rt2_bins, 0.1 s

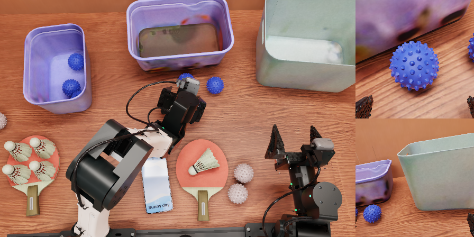R 242 -258 183, 100 0 -3, -1 -99 -16, 93. L 418 1 40, 82 -18 -54, -32 -93 -17, 81. Camera 20 34 893, 35 -1 -94, -3 -100 0

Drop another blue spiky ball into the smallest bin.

0 128 128 128 128 128 128 2 130 128 126 128 128 128 31
